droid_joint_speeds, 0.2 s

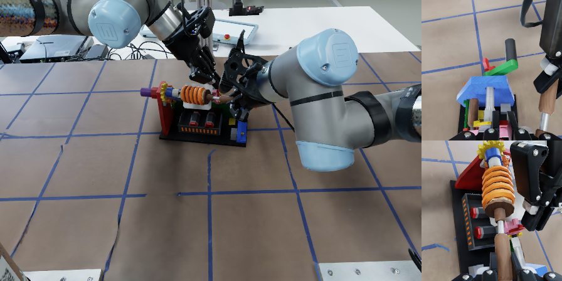R joints 104 -93 136 -177 -79 -60, 461 -68 211, 59 35 -72, 80 -31 51, 18. L joints -102 -107 -97 -62 54 89, 527 -31 220, -7 -59 -81, -98 18 -5, 12. Camera -16 -11 612, 65 0 -76, -2 -100 -2

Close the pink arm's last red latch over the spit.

[-0.18, 0.11, 0.01, -0.12, 0.32, -0.22, 0.99, 0.00, 0.00, 0.00, 0.00, 0.00, 0.00, 1.00]
